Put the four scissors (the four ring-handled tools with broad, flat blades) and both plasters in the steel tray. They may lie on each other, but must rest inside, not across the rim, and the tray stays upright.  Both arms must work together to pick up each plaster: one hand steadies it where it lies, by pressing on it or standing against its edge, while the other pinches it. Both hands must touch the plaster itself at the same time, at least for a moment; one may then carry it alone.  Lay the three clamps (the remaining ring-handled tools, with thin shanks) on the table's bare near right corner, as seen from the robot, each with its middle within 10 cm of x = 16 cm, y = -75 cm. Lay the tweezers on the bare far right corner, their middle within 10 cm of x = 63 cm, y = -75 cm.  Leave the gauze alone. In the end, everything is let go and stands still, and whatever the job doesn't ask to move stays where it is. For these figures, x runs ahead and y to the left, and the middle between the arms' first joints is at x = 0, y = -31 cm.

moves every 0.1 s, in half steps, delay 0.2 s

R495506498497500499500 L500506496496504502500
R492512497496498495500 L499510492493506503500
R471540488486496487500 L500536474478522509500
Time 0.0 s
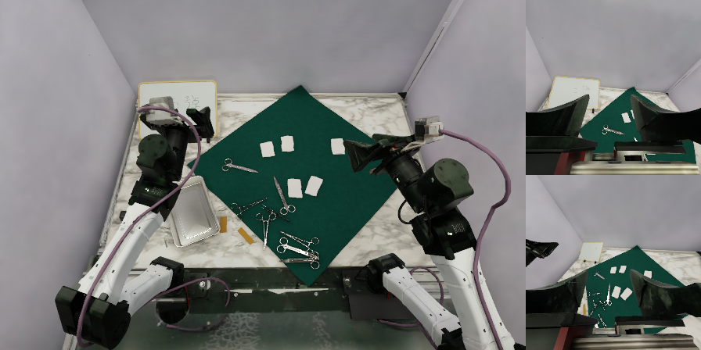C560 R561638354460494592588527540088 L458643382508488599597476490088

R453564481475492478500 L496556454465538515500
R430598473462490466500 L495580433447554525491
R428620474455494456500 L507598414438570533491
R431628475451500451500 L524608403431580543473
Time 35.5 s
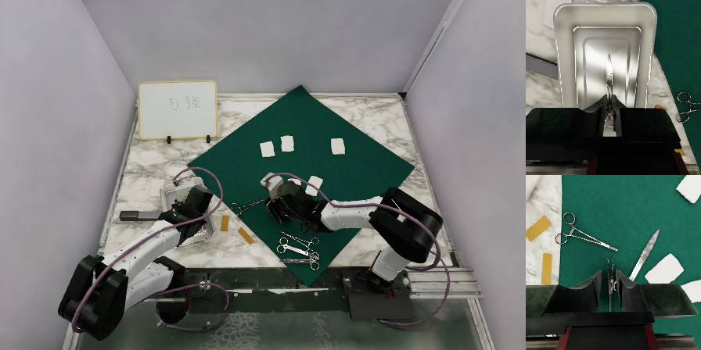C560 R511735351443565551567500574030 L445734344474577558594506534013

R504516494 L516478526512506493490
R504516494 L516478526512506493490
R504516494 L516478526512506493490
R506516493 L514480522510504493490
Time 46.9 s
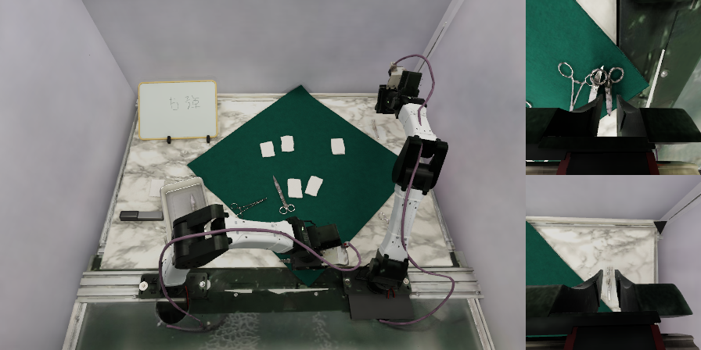C560 R618715451498561580600499503026 L536736305529596499498500400030

R496544476482500503500 L514512496500502496500
R497538482486500504500 L514512496
R499532487488500503500 L514512496
R500530489490500502500 L513512499
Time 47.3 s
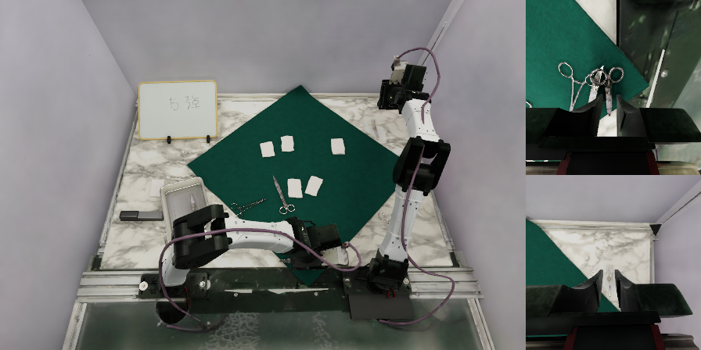C560 R618711449498562578600500503026 L536736305529596499498500400030

R499528492492500501500 L510512498
R501522497 L508512499
R502520499 L506512498
R500518500 L506512498
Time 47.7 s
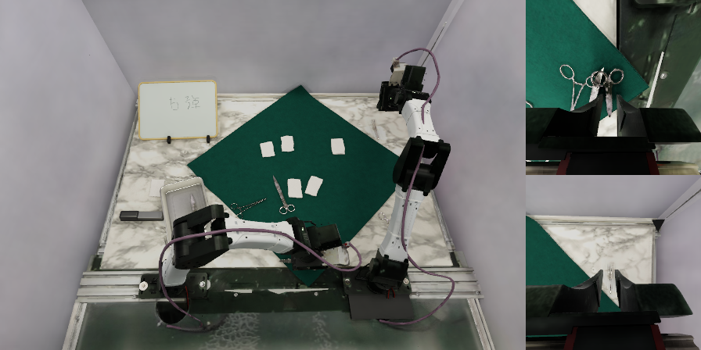C560 R617712448498564576600500503026 L537736305530595500498500400030

R501518502 L506512498
R501518502 L506512498
R501514502 L506512498
R501506502 L506512498
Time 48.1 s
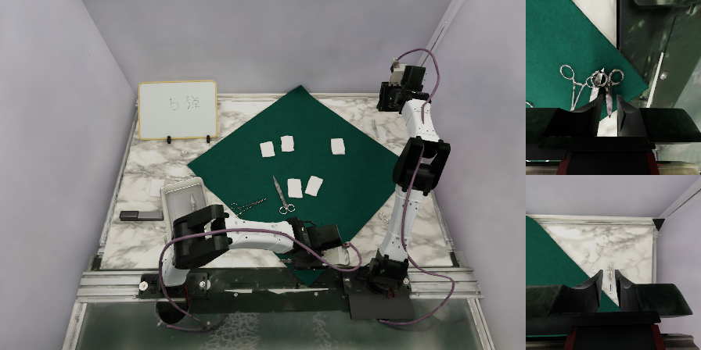C560 R617713447498565576600500503026 L537736305531595500498500400030

L506512498
R501492502 L506512498
R501492502 L506512498
R501492502 L506512498
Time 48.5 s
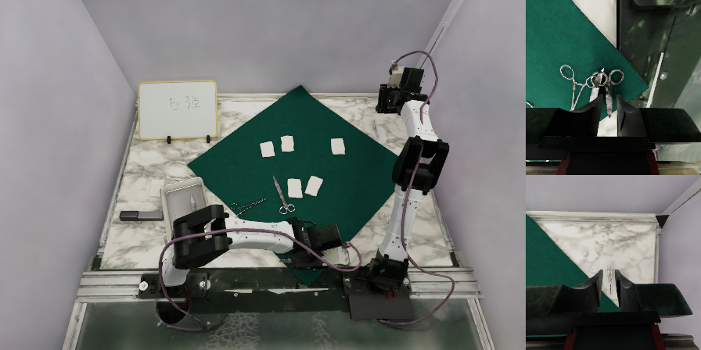C560 R617716447498566575600501503026 L537736305531595500498500400030

R501492502 L506512498
R501492502 L504512498
R501492502 L504512498
R501492502 L506512498
R501492502 L506512498
R501492502 L504512498499502498470
R501492502 L506512498499502498470
R494492496502498499500 L502512499500502500480
R486494493500494500500 L498512501501502502489
R454496468497480499500 L498502501501502502488
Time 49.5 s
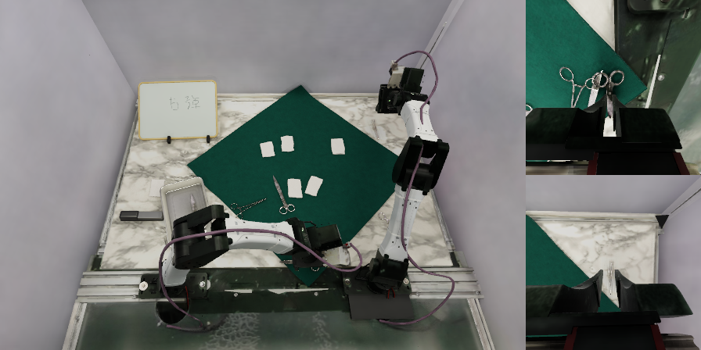C560 R617716447498566575600501503026 L538736305532595499498499400012

R420498445494466501500 L498490501501502502488
R379498417491450499500 L498440501
R350480410494436501500 L498390501
R325472406497426499513 L486338508503494501490
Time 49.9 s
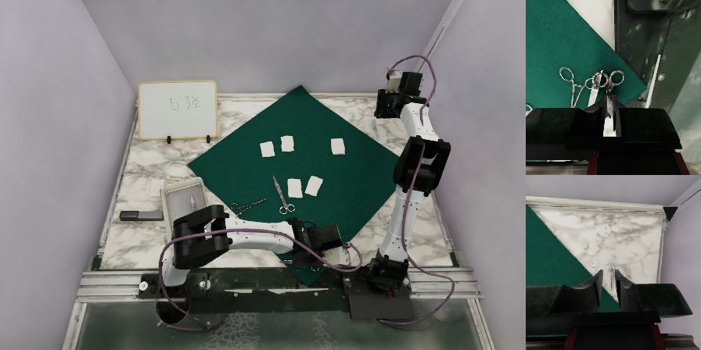C560 R615720442494570571600501508026 L537736305532595499498499400012

R317474402497422499513 L478298516502486495490
R321488392493422499518 L425316534502460495490
R328502384488424497509 L378350550501438497490
R333512376485424496510 L334406569500416500490
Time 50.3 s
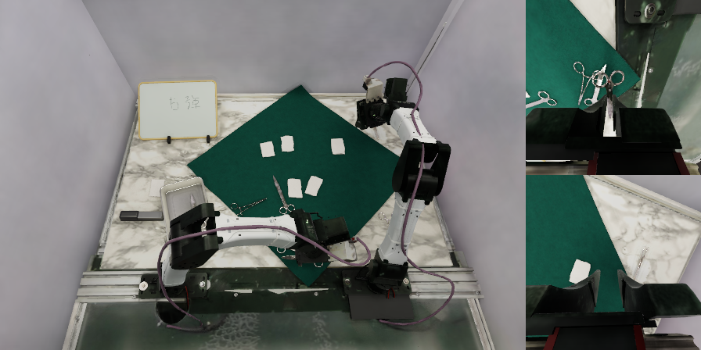C560 R593717429474572564592499538039 L538721306531595499499500400012

R336516366482424494500 L311452583500402504490
R336516361482424493500 L307478583498396505490
R339512358482426493500 L314480580501394502490
R340512355483426492500 L322478578502394499490
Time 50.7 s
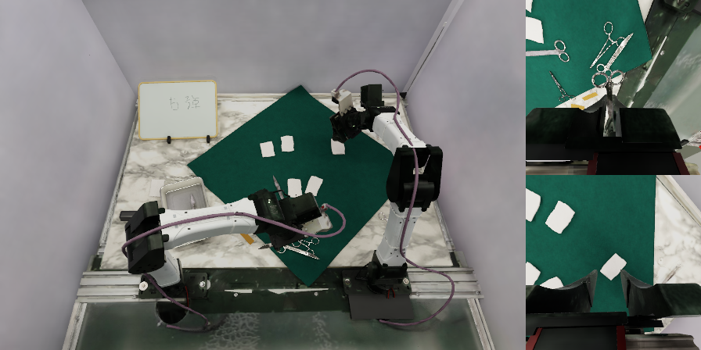C560 R570717414457576549573498568050 L516708315530595511534500406012

R345516351483428490500 L322476576504394498490
R350518349482428488500 L320478573504396498490
R357518348484430487500 L316484568502396499490
R361518349483430486500 L315486562503398501490
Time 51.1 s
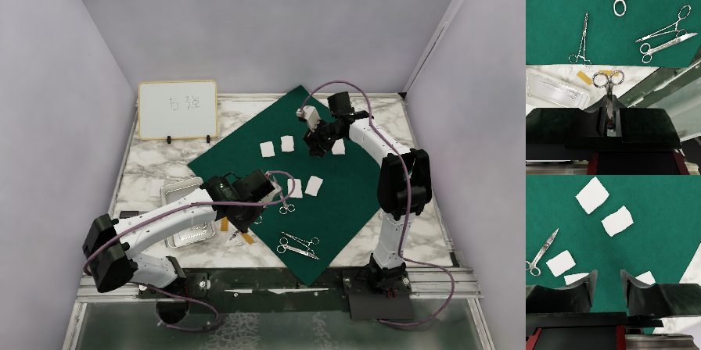C560 R545718399448580530545496589050 L490707329520595524576500435012

R366518351485432485500 L316488559501402502490
R372516353488432481500 L320500553501406502490
R373516361489432481500 L324510552501408502490
R375526366491434478500 L355540538501426502490
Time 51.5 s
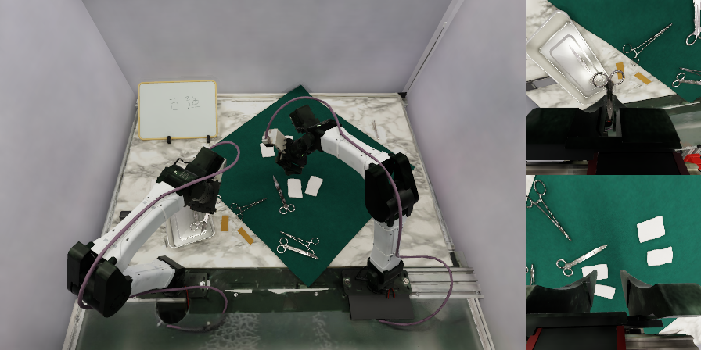C560 R522719379446584508511497599050 L461707341505595531599500484012

R383538365489436474500 L389560537504442500490
R406554377490444472500 L438576527504468500490
R427560390491452473500 L466574523507482501490
R466572421491468478500 L486556523513492501490
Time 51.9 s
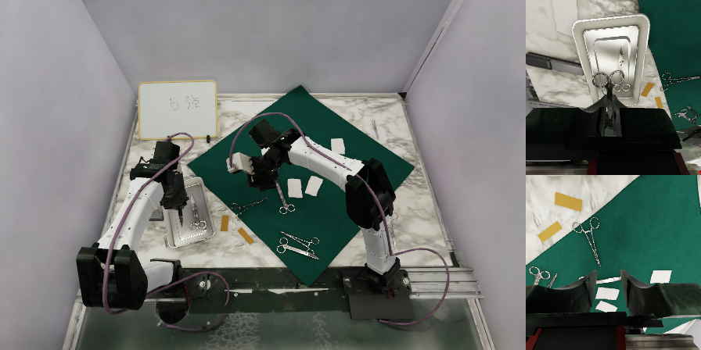C560 R498719363450586493476494597050 L439715346492596526597502525012

R495582448491480480500 L491540525515494500490
R514580468491490484500 L491526525513494501490
R518578475492496486500 L493516525513494501490
R521574478491498489500 L492512521511494500490
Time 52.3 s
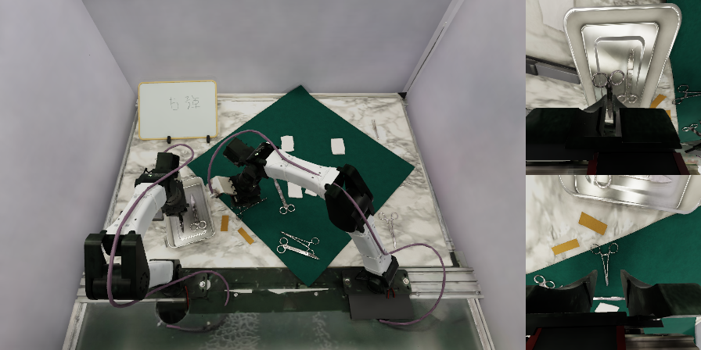C560 R488725353457589485459496591050 L437727346491596526596502528012

R519566479491498489500 L493508514509494501490
R517558480492498491500 L492506512507494501490
R517554480492498491500 L491504510507494501490
R519554479491498489500 L492500508504494500490
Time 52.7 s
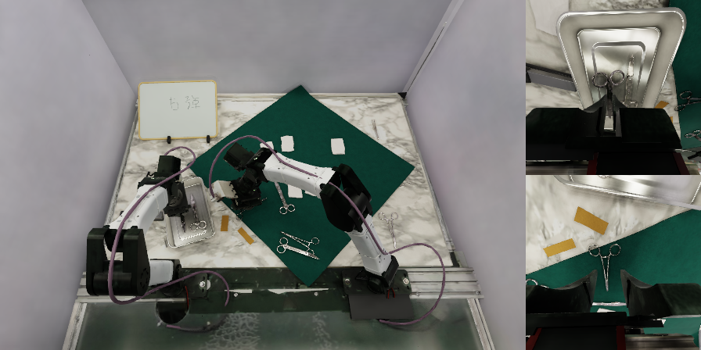C560 R489731353458590485459496591050 L437731347491596528596501528012

R521554478491498489500 L492494508504494500490
R522550475490500487500 L492490508504494500490
R524544475488500488500 L492490508504494500490
R524540475488500488500 L492488508504494500490
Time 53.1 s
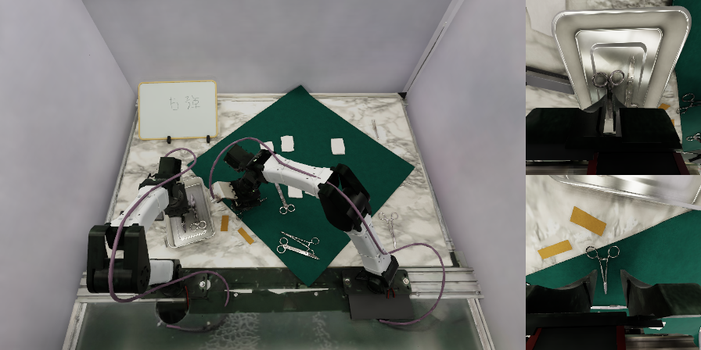C560 R488733353458589485458495591050 L437733348491596528596501528012

R522540475488500488500 L492488506504494500490
R523540473488500488500 L493488505504496500490
R522536475489500489500 L495490504
R517524480492500491500 L498490505
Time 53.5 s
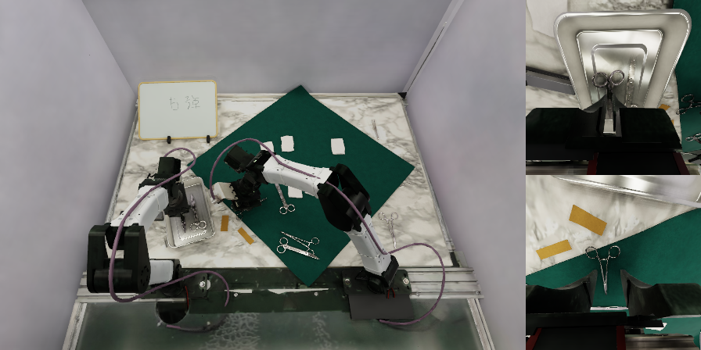C560 R489735353459590485458497591050 L436733348490595528596501529012

R511514485493500494500 L498490505
R511514485493500494500 L498492505
R511512485493500494500 L499494503
R511512485493500494500 L499496503
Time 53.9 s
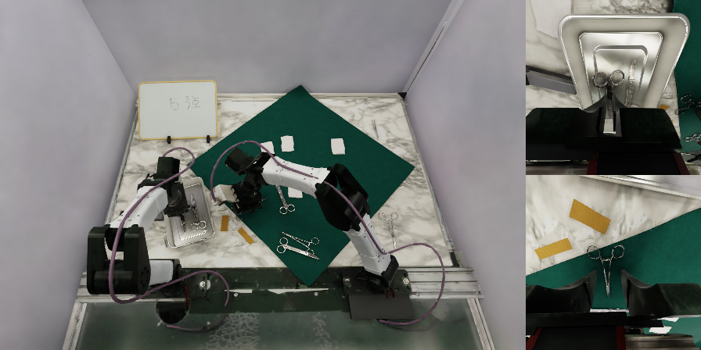C560 R490736352460590484458498591050 L436732348490595529595500530012

R509512485494500496500 L499496503
R510512487494500496500
R510512487494500496500
R510512487493500494500
R510512487493500494500
R510512487494500496500
R508512488496500495500
R508512488496500495500
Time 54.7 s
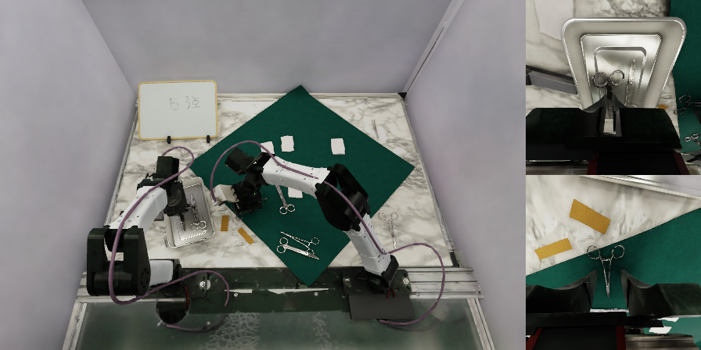C560 R490736352460590484458498591050 L436732348490595530595500530012

R510512487494500496500
R510512487493500494460 L500510500
R510512487493500494460 L500518500
R508510492498500494460 L500520500500500500519
R506508493498500496486 L500524500500500500519
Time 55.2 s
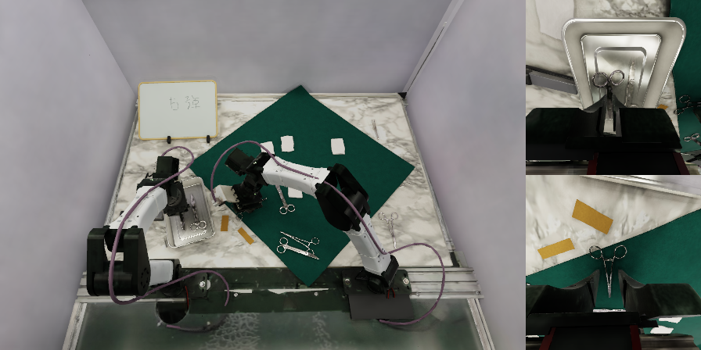C560 R490736352460590482458499591027 L436731348490595530595500530012

R506508493498500496486 L500524496498500501517
R508508492498500494486 L501524491
R509496492498500494490 L501524487
R509486492498500494490 L501526487494500501500
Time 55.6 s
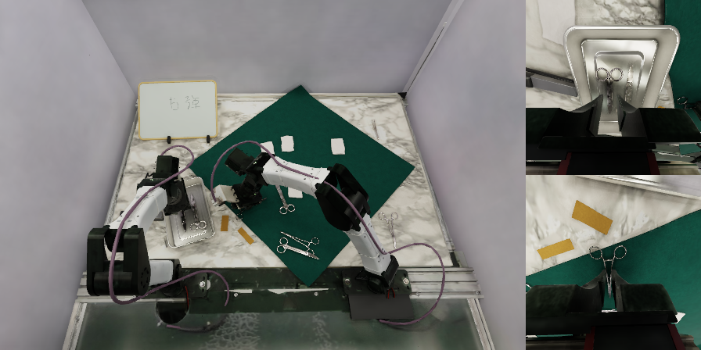C560 R490736352460590482458499591014 L436731350490594532595500530030

R508438494 L503514486494500501500
R508390494 L503500486494500501500
R519354494498506496490 L502448490
R518328506504512505490 L503404492
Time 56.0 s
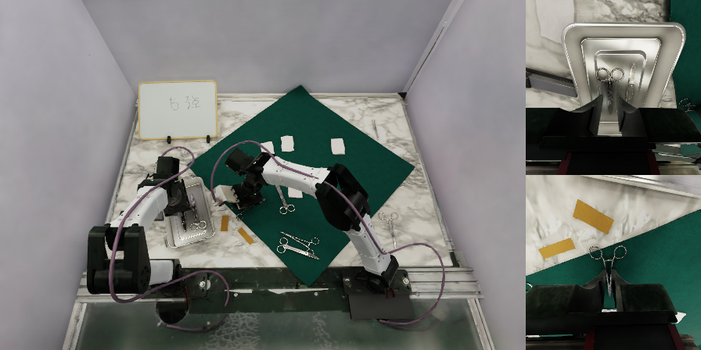C560 R492736350462591481458502591014 L435732349489594531595501530030

R561358504508528508490 L517380495499510498500
R602382504509546507490 L532378493504518498500
R636406507513562510490 L576426463496546500500
R645426525518572512490 L614468440489570500500
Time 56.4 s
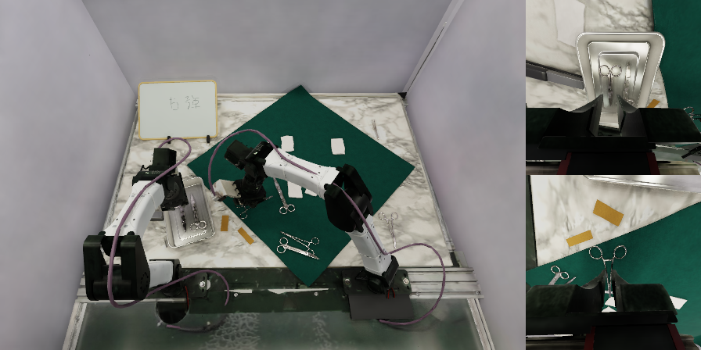C560 R497724347467592478463509592014 L436721351489594533595500530030

R639444534522578515490 L647492432487594501500
R634454538523578514490 L658498432492604501500
R631458537523578514490 L663500432494608501500
R635458540525578513490 L663502434496610500500
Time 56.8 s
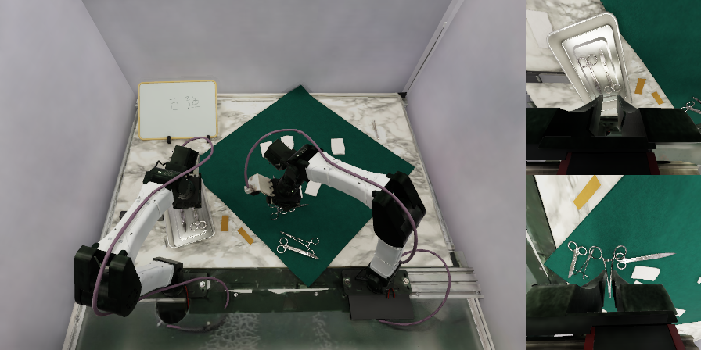C560 R527719343465593489499511599014 L456715345501594533600502491030

R638460539525578513490 L664502436495610498506
R644462536525576509490 L669498443498610496506
R648466535525576507490 L676492448501612491505
R650470531523574503490 L680488449502612488500
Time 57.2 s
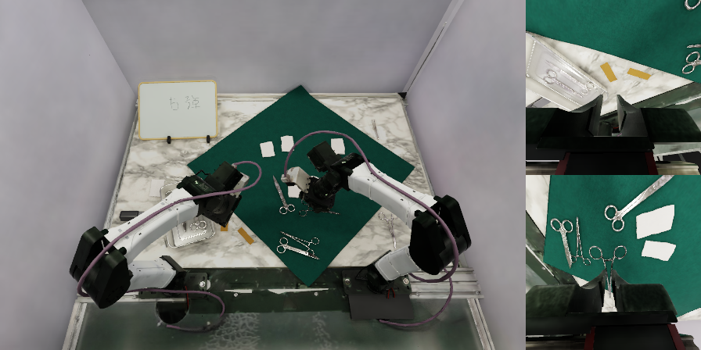C560 R548719342464593504532509594014 L476717334513596526583503445033

R658474528520572502490 L679490445500614489500
R664476521519570498490 L679490441498616490500
R668478515516568497490 L675492436498618490500
R667478509515562496490 L671492431496620491500
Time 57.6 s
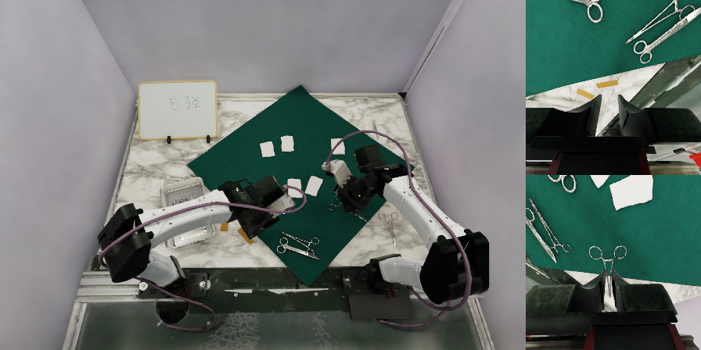C560 R573718344468592521567506574014 L502718327524596515544503410036

R667478509515558496490 L648498434494608492500
R666480507515556496490 L623504436493598494500
R667492509515554494490 L574526449492570497500
R669500514514554492490 L539544459493550499500
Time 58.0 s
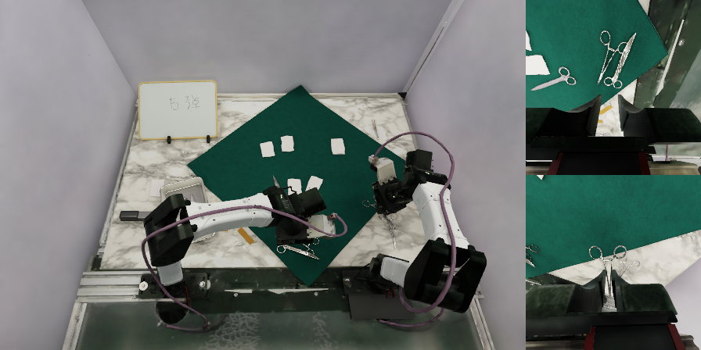C560 R599719342480593532591505540014 L527718319530595501493503400036

R655512527519544488490 L514550468493532499500
R643520539522538484490 L510552474494522496500
R609518547524520481490 L508546473492516497500
R579516547524510479490 L509538475492512497500
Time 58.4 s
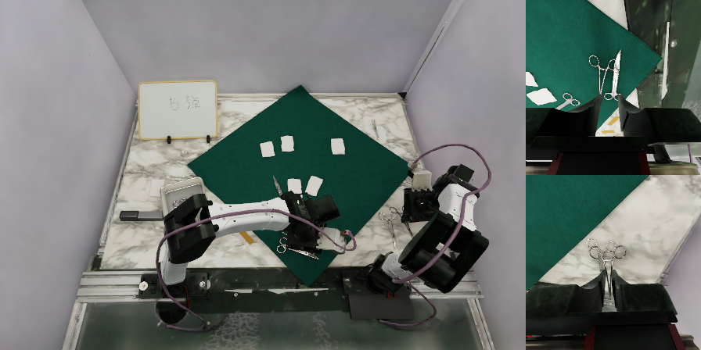C560 R620726337487594532599511508014 L533724317529596495473503404036

R553510543522502480490 L511522476492512497500
R539506535519500483490 L510514474492510497500
R537500534517500484490 L508510473492510497500
R537494534517498484490 L505510472491510499500
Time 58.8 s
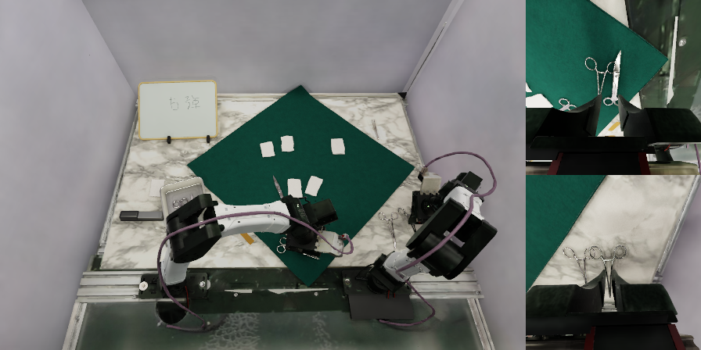C560 R627734339492593535600508501014 L534728317529595495471503404036

R534492533517498484490 L503510472491510499500
R533492532516500487490 L501510471491510499500
R532488528514500487490 L500508474491510499500
R528486525512500488490 L498506481494506501500
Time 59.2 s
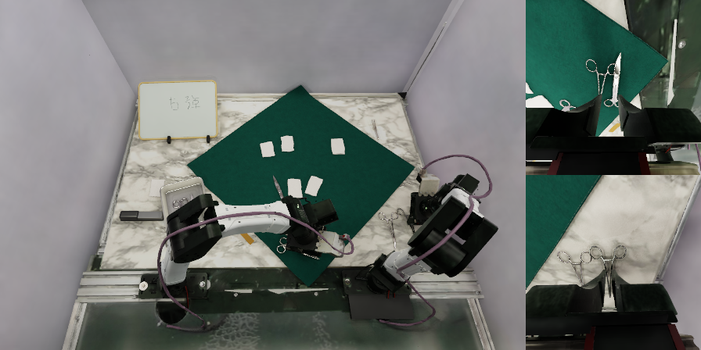C560 R628736340494593537600506502014 L534729316530595493470503405036

R527484521511500489490 L501502491
R524484520511500489490
R525484518509500490490
R523484518509500490490
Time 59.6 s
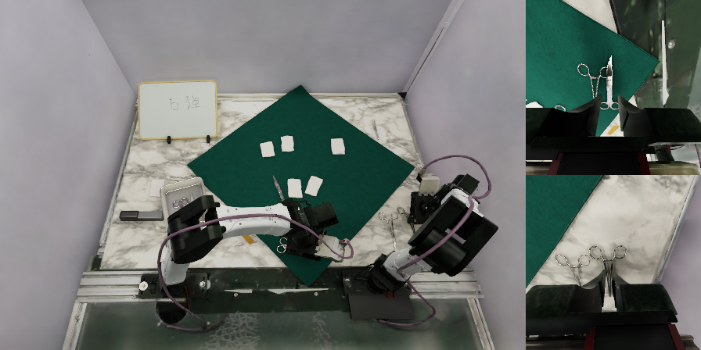C560 R628736341494592538600505502014 L534730313530595490467500406036

R523484518509500490490
R520484517509498492490
R517484514508500492490
R514486512506498493490
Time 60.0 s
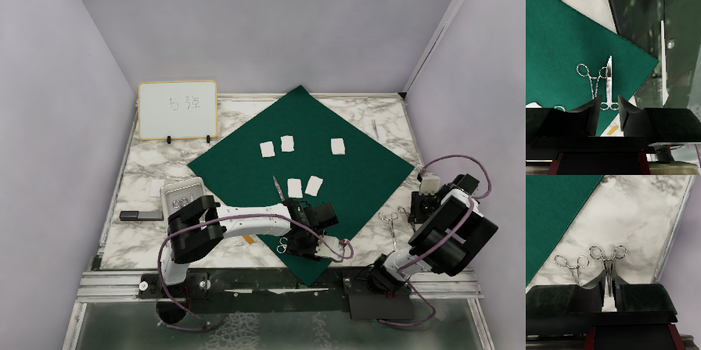C560 R629736342495592539600504502014 L534730313530595489467500406036

R511486511505498496490
R508486508
R508488508
R504490505
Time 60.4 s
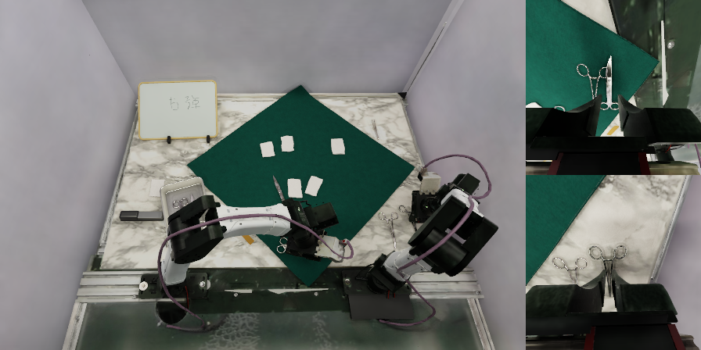C560 R630736343497591541600502503014 L534730313530595489467500406036

R501494502
hold
hold
hold
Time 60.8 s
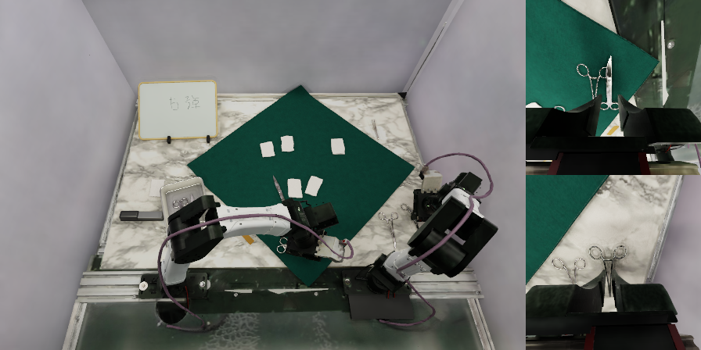C560 R631735343498591542600501503014 L534730313530595489467500406036

hold
R497506499 L498502501500504500500
R499510498 L498504501500506500500
R499512498498502501520 L498516501
R499514498498502501520 L497526499
R499514498498500501519 L497532499
R497514499 L497536499
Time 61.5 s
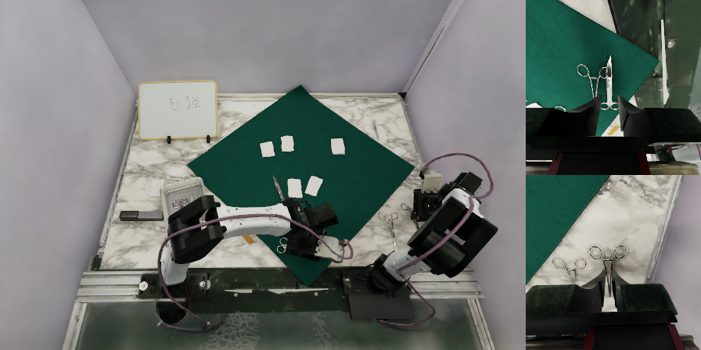C560 R631735344498590543600501503022 L534730313530595489466500406036

R497502497 L500530500
R497492497 L503524501
R497446497 L504520500
R497404497 L503520501
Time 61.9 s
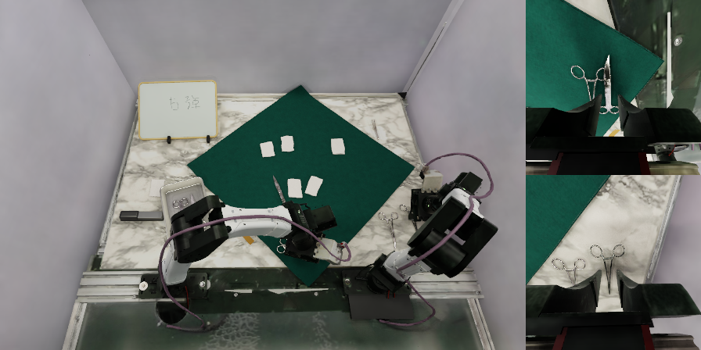C560 R632734344498590543600500503033 L534734313528595489466499406036

R495384493 L502516499
R488390488 L500514500
R476444475489502511500 L500510500
R470488471485502515500 L500510500
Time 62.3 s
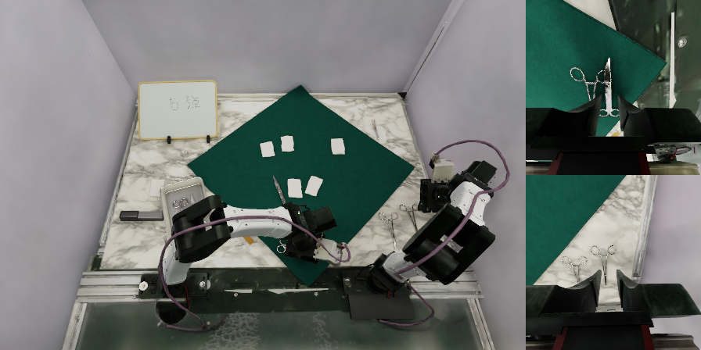C560 R635719347502588547600496503033 L534736313529595489466500406036

R473514472486502513500 L497510499
R480516478489502509500 L497510499
R487514486492502508500 L497510499
R491512489493502505500 L497510499
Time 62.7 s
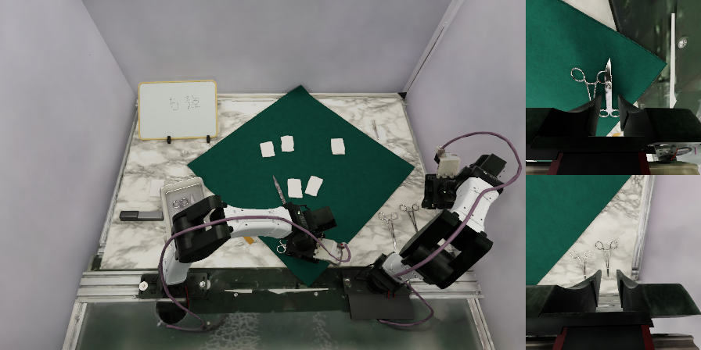C560 R633713345500589545600498503033 L534736313529595489465500406036

R492512491493502505500 L497510499
R494510492495500504500 L497510499
R496510495 L497510499
R498510496 L497510499
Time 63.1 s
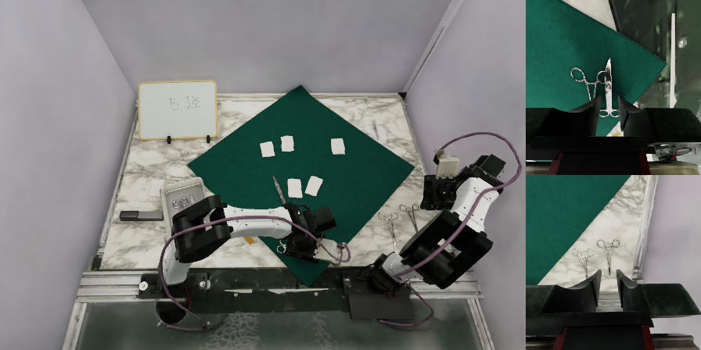C560 R632713344499590543600500503033 L534736313529595489465500406036

R499508498 L497510499
R499508498 L497510499
R499506498 L497510499
R499504498 L497510499
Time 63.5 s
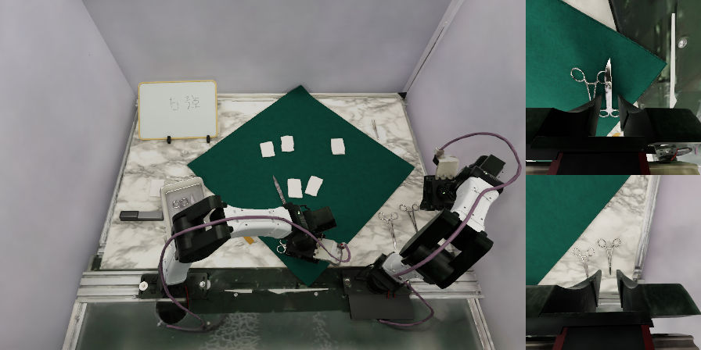C560 R632714344498590543600501503033 L534736313529595489465500406036

R499504498 L497510499
L497510499
L497510499
L497510499
L497510499
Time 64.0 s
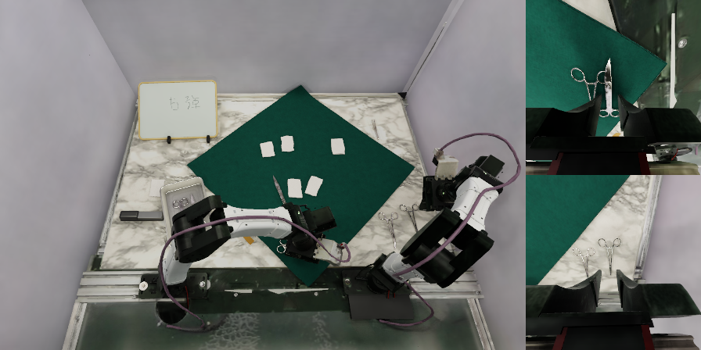C560 R631714344497591542600502503033 L534736313529595489465500406036

L497510499
L497510499500502500464
L497508499500502500464
L496508500500502500476
L494508502501500502489
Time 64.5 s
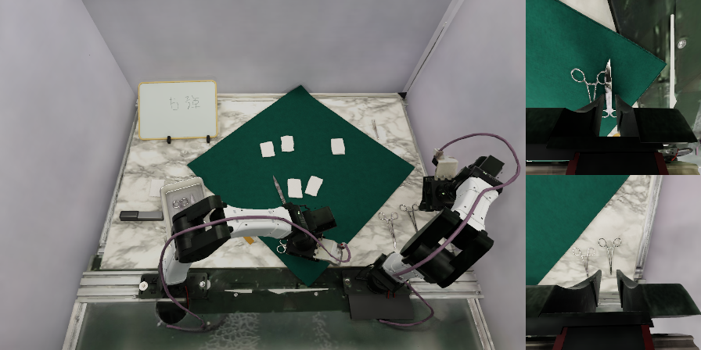C560 R631714344497591542600502503033 L535736313530595488465500406018

R493500499 L494496502501500502489
R486500497499496498500 L494484502501500502489
R448504490499484498500 L494436502
R416500486500474496500 L494386502
R369500480500458496500 L482344510501490502490
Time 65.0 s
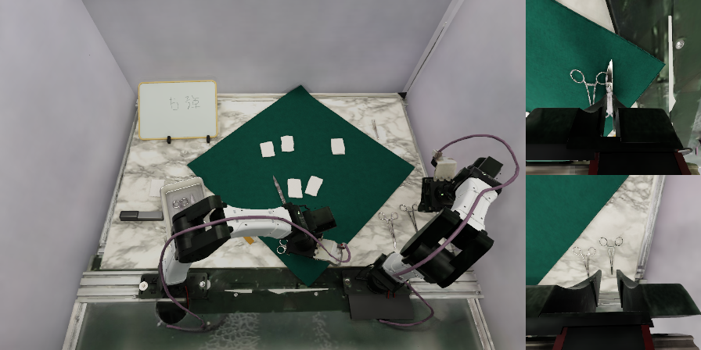C560 R630716343496591541600503503033 L535736313530595488465499406011

R348496476502450495500 L477312517503480497490
R336500468498448496509 L426340532505452496490
R333506461495450498509 L382382544502426499490
R334510458493454499513 L340434562501398502490
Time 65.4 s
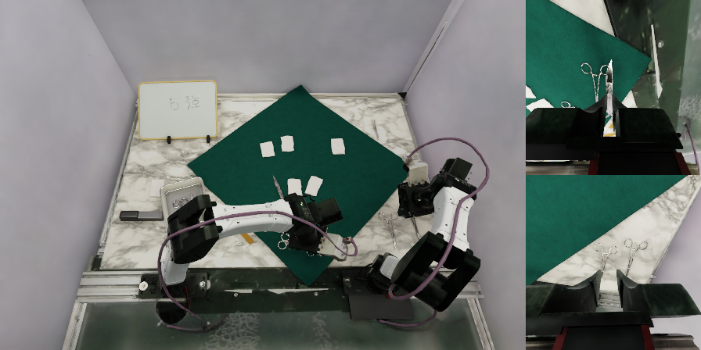C560 R611717340489591540597501526034 L535720313530595488466499406012

R340512456493458499507 L319470575498382505490
R343514454492464497508 L321486575500374504490
R347512457492466497500 L332486576503372501490
R347512463496470495500 L336484575506372498490
